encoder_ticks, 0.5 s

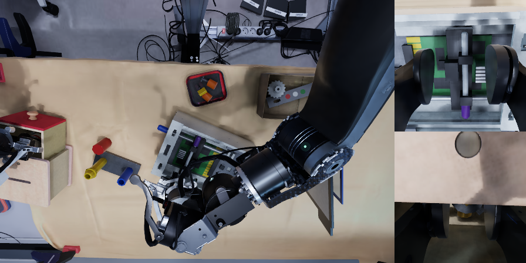R joints 36 55 -38 48 67 6 -55, 354 -460 59, 33 -8 -94, -21 -98 0, 28. L joints -67 0 71 63 -55 32 81, 420 -39 137, 28 -12 -95, -39 -92 0, 43. Camera 148 1 553, 32 -1 -95, -1 100 -2
2456,2679,1620,2589,2808,2116,1428,28,1281,2044,2856,2759,1422,2417,2968,43

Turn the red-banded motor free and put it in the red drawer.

2456,2679,1620,2589,2808,2116,1428,43,1302,2064,2858,2681,1414,2371,2939,44
